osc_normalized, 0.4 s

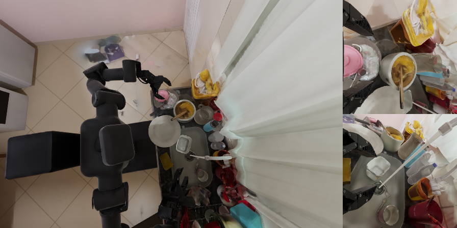R 359 -223 287, 48 58 -66, 31 -82 -49, 75. L 325 336 255, 62 -35 -70, -52 -85 -3, 108. Camera 297 -35 1223, 3 21 -98, 99 -12 0

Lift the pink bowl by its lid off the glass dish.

[-0.033, 0.155, 0.041, 0.161, 0.151, 0.050, -0.38, -0.246, 0.170, -0.192, 0.080, 0.193, -0.147, -1.00]
